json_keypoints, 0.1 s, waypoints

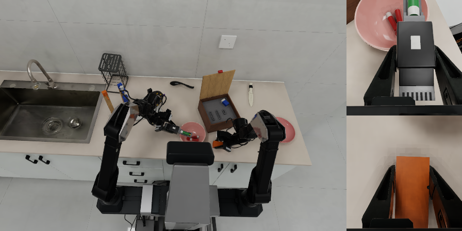R 289 -209 18, 9 65 -75, 99 -11 2, 34. L 319 50 140, -21 -79 -58, -94 32 -10, 37. Camera -172 47 1051, 53 0 -85, 2 -100 2
{"right": {"points": [278.3, -286.9, 108.6, 261.9, -205.9, 17.5, 315.6, -211.9, 18.6]}, "left": {"points": [344.0, 144.7, 209.0, 292.3, 59.2, 136.7, 346.0, 40.7, 142.7]}}

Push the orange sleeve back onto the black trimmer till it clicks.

{"right": {"points": [277.0, -286.1, 107.6, 276.9, -207.6, 16.4, 296.8, -209.8, 16.6]}, "left": {"points": [343.7, 145.3, 208.2, 309.6, 53.0, 138.6, 328.5, 46.8, 140.6]}}
